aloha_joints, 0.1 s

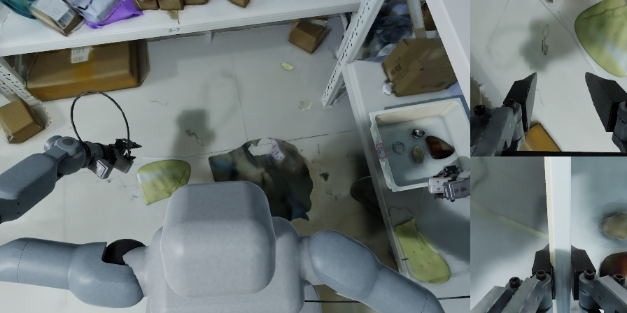R joints 24 -34 -63 101 -3 29 -65, 218 -637 428, 30 2 -95, 95 10 30, 12. L joints -84 -17 150 -112 6 -16 22, 408 290 347, 32 -41 -85, -65 56 -51, 45. Camera -40 -23 1554, 32 -1 -95, -7 -100 -1
[-1.468, -0.291, 2.622, -1.947, 0.100, -0.285, 0.381, 0.44, 0.424, -0.592, -1.093, 1.756, -0.058, 0.514, -1.134, 0.12]

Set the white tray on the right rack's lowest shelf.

[-1.468, -0.245, 2.592, -1.947, 0.118, -0.290, 0.427, 0.44, 0.429, -0.555, -1.140, 1.625, -0.075, 0.574, -1.087, 0.00]
